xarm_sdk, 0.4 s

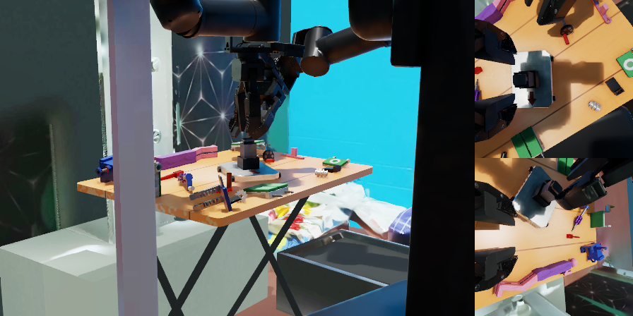R 487 -64 71, -13 70 -70, 98 18 0, 37. L 370 17 104, 2 1 -100, -93 37 -1, 50. Camera -696 858 311, 78 -60 -20, -61 -79 0
right.set_servo_cartesian([487.3, -63.6, 71.2, 180.0, -45.2, 100.4])
right.set_gripper_position(382)
left.set_servo_cartesian([369.9, 16.8, 104.5, -179.3, 1.0, -111.8])
left.set_gripper_position(520)

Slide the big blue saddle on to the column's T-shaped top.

right.set_servo_cartesian([487.4, -63.6, 71.2, 180.0, -45.2, 100.4])
right.set_gripper_position(393)
left.set_servo_cartesian([396.9, 75.7, 115.3, -176.7, 4.8, -121.4])
left.set_gripper_position(565)
